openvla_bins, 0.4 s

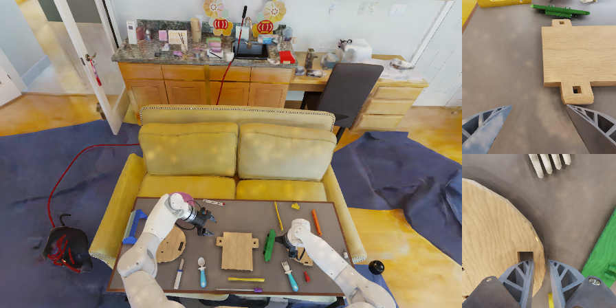R 286 456 1243, -1 46 89, -99 -10 4, 13. L -92 384 1259, 64 53 55, -4 74 -67, 65. Camera 1451, 3 -67 -74

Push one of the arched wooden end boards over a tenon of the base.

129 113 112 128 128 128 0 128 128 128 128 128 128 204
